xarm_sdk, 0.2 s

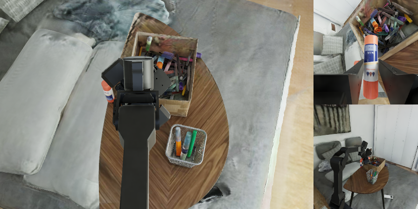R 482 113 182, 64 23 -73, -40 -71 -57, 23. Camera 152 0 811, 43 7 -90, 17 -98 0
arm.set_servo_cartesian([482.5, 112.5, 182.0, -141.9, -21.3, -45.3])
arm.set_gripper_position(224)

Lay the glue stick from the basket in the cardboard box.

arm.set_servo_cartesian([524.5, 112.9, 171.3, -155.2, -32.4, -20.0])
arm.set_gripper_position(158)
